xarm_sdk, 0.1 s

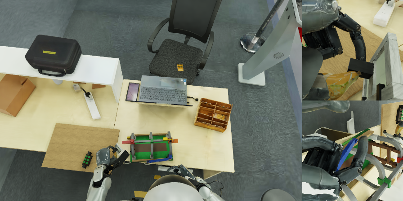R 214 -60 167, -21 97 -15, 94 25 25, 38, tips 26 106 128, 18 150 137, 2 107 74, -19 110 78, -39 109 74. L 354 263 88, 37 -32 -87, -80 -59 -12, 15, tips 56 -117 111, 56 -140 128, 28 -105 68, 7 -114 72, -12 -119 68. Camera 74 43 1320, 46 1 -89, 5 -100 1
right.set_servo_cartesian([213.7, -60.1, 166.8, 120.6, -73.1, 163.0])
right.set_gripper_position(349)
right.move_thumb(25.9, 105.8, 127.7)
right.move_index(18.2, 149.6, 136.7)
right.move_middle(2.0, 107.1, 74.0)
right.move_ring(-19.5, 110.0, 77.8)
right.move_little(-39.5, 108.6, 74.2)
left.set_servo_cartesian([353.5, 263.3, 87.7, -171.9, -28.6, -57.7])
left.set_gripper_position(133)
left.move_thumb(55.6, -117.3, 110.8)
left.move_index(56.1, -139.9, 127.8)
left.move_middle(28.4, -105.2, 67.6)
left.move_ring(7.3, -114.3, 72.1)
left.move_little(-12.4, -119.5, 68.2)

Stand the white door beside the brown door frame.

right.set_servo_cartesian([213.9, -60.2, 166.9, 121.0, -73.1, 162.5])
right.set_gripper_position(373)
right.move_thumb(25.9, 105.9, 127.7)
right.move_index(18.2, 149.5, 136.7)
right.move_ring(-19.5, 110.0, 77.7)
left.set_servo_cartesian([357.9, 250.5, 86.3, -175.0, -36.4, -51.0])
left.set_gripper_position(0)
left.move_thumb(55.6, -117.1, 111.0)
left.move_index(56.0, -139.8, 127.8)
left.move_ring(7.3, -114.3, 71.9)
left.move_little(-12.4, -119.5, 68.1)
